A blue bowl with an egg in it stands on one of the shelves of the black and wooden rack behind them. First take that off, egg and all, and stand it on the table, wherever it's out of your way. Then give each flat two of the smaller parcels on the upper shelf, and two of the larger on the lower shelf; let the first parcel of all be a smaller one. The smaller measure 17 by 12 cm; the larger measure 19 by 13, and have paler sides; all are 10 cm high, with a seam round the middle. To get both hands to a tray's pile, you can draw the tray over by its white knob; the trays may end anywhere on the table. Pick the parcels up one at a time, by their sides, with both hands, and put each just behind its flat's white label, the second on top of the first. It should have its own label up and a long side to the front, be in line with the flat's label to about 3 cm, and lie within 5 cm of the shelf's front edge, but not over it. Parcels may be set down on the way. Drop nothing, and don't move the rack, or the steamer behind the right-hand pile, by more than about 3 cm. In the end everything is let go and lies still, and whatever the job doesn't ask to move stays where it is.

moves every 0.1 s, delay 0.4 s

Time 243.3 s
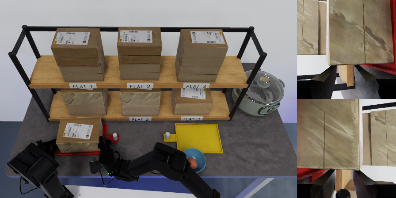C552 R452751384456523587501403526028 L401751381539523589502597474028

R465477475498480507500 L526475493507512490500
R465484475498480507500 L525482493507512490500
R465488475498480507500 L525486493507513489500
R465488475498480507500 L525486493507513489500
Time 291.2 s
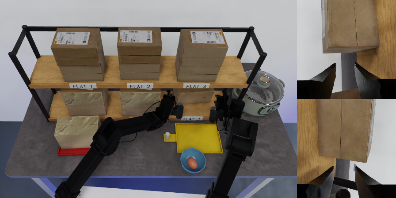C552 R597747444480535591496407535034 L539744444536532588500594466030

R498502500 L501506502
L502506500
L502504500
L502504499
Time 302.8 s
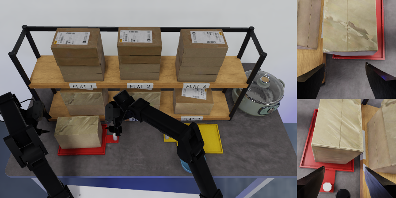C552 R458735397434574513492476597065 L395735393546585524507524403065

R496501498 L505499496499500496500
R498501499 L506498497499500496500
R498501499 L506498497499500496500
R498501499 L506498497499500496500
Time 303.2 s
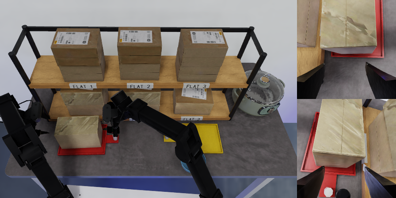C552 R456735396433573512492476597065 L393736393547585524508523403065

R498501499 L506498497499500496500
R498501499 L505498498
L503499498
L502499499
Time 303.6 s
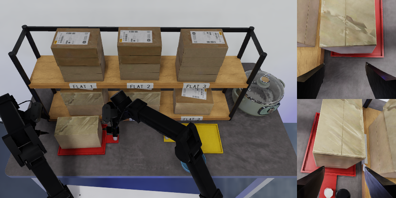C552 R455735396433573512492477597065 L393736392547585524508523403065

hold
hold
hold
R498505499497500499500 L502505500498500501500
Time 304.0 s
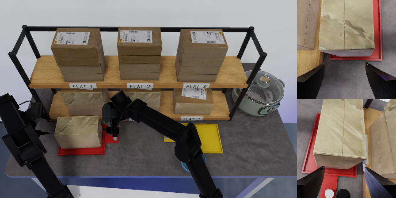C552 R455735396432573511492477597065 L394736392549584523508522403065

R497509499495501499500 L504509501495500501500
R497517497492501497500 L505516501492501502500
R496521497491502497500 L506520501491501503500
R497520496491502497500 L505520501491500503500
R497516496492501497500 L504517501492500503500
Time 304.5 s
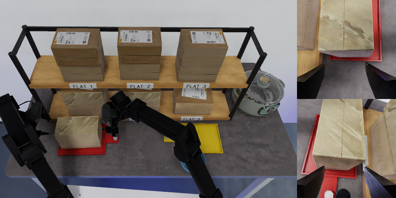C552 R454736396432573510492479597065 L395736392550584522508521403065

R490505495496499500500 L510508501496500500500
R483498493498498503500 L517501501499499497500
R480490490499495507500 L522493502500499492500
R477486487499493510500 L527489503501499487500
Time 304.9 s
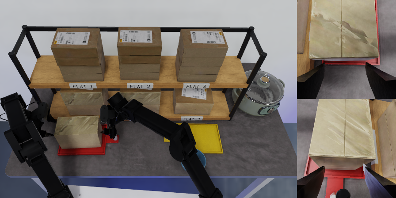C552 R452743396435576504494489599065 L398743392549586513506511401065

R474482483500492512500 L531487503501499483500
R475482483500492512500 L531486503501499483500
R475477483500492512500 L531483503502498483500
R475473484500491512500 L531479504502498483500
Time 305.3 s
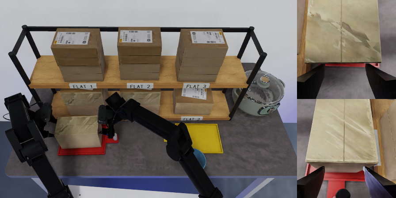C552 R450743396435576502494492599065 L400744392548587511507509401065

R475467483500491512500 L531472504502498483500
R475462483500491513500 L531467504502498483500
R475468482500491513500 L531473503502498483500
R475475482500491512500 L531480502502499483500
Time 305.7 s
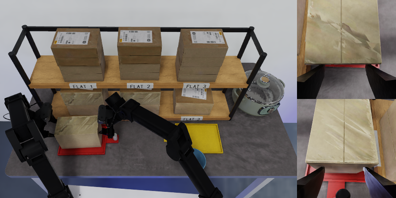C552 R450743396435576502494492600065 L400744392549587511507509401065

R475479482500491512500 L531484503501499483500
R475479482500491512500 L531484503502499483500
R475480482500492512500 L531485503502498483500
R475479482500492512500 L531485503502498483500
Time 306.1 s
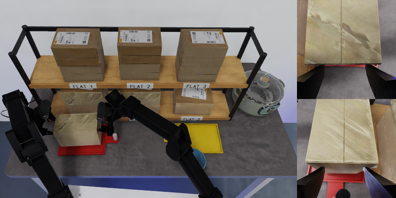C552 R450738396434575502494492599065 L400739393549587511507509401065

R475479483500492512500 L531484504502498483500
R474479483500492513500 L531484504502499484500
R474479483500492513500 L531484504502499484500
R480473483502491513500 L537479504504499484500
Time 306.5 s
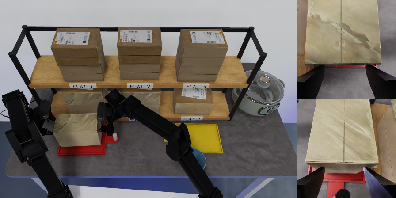C552 R450739396435576502494492599065 L400739392549587511507509401065

R487468484504491513500 L543474504506499484500
R495461485507491514500 L552468504509499484500
R500458486509491515500 L557465506511500484500
R504457487511491515500 L561465507513500484500
R506458488511491515500 L563465506513501484500
